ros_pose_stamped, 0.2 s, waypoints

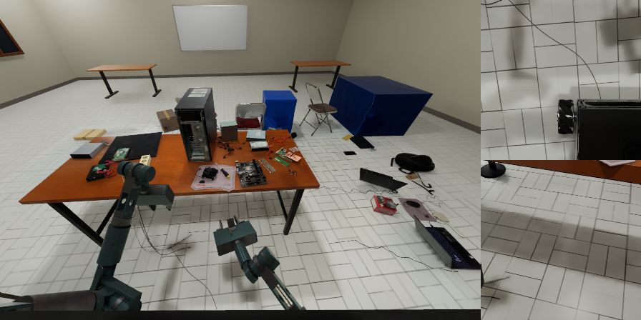R 501 58 114, 84 30 -45, 33 -94 -1, 62. L 527 344 187, 21 0 -98, 1 -100 0, 61. Base. Camera 104 0 790, 78 0 -63, 0 -100 -1
right_pose: {position: {x: 0.5011, y: 0.0578, z: 0.1136}, orientation: {x: -0.839, y: -0.143, z: -0.517, w: 0.091}}
right_gripper: {position: 0.0616}
left_pose: {position: {x: 0.5266, y: 0.3441, z: 0.1873}, orientation: {x: -0.995, y: -0.006, z: -0.103, w: 0.002}}
left_gripper: {position: 0.0613}
base: {forward: 0.0000, left: 0.0000, turn_left: 0.000}

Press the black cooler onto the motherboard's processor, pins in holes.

right_pose: {position: {x: 0.5012, y: 0.0576, z: 0.1135}, orientation: {x: -0.839, y: -0.143, z: -0.517, w: 0.091}}
right_gripper: {position: 0.0598}
left_pose: {position: {x: 0.5265, y: 0.3442, z: 0.1870}, orientation: {x: -0.995, y: -0.007, z: -0.103, w: 0.002}}
left_gripper: {position: 0.0598}
base: {forward: 0.0103, left: -0.0007, turn_left: -0.004}
